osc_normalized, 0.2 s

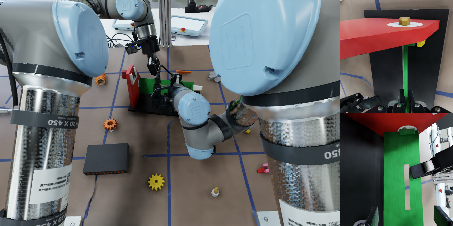R 562 -17 81, 83 19 -53, 55 -10 83, 77. L 625 38 78, -50 -18 -85, 86 -17 -48, 5. Camera -16 -11 612, 65 0 -76, -2 -100 -2

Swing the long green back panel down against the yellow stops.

[0.000, 0.000, 0.000, 0.000, 0.000, 0.000, -0.75, -0.010, 0.003, 0.008, -0.027, -0.183, -0.006, 1.00]
